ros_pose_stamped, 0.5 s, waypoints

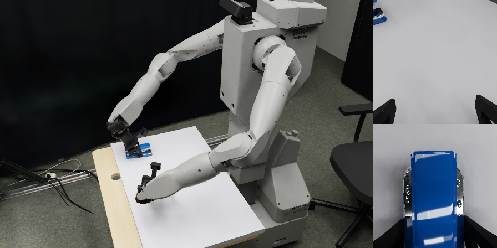R 560 -127 15, -50 5 -87, 11 99 0, 55. L 542 174 66, -52 -72 -46, -81 58 0, 77. Camera 900 1493 1311, -29 -77 -56, -94 35 0
right_pose: {position: {x: 0.5604, y: -0.1273, z: 0.0152}, orientation: {x: -0.051, y: -0.965, z: -0.015, w: 0.259}}
right_gripper: {position: 0.0551}
left_pose: {position: {x: 0.5423, y: 0.1742, z: 0.0657}, orientation: {x: 0.390, y: -0.760, z: 0.239, w: 0.463}}
left_gripper: {position: 0.0767}

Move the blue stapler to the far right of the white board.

right_pose: {position: {x: 0.5617, y: -0.1269, z: 0.0416}, orientation: {x: -0.052, y: -0.964, z: -0.016, w: 0.259}}
right_gripper: {position: 0.0759}
left_pose: {position: {x: 0.5424, y: 0.1743, z: 0.0657}, orientation: {x: 0.389, y: -0.760, z: 0.239, w: 0.463}}
left_gripper: {position: 0.0784}
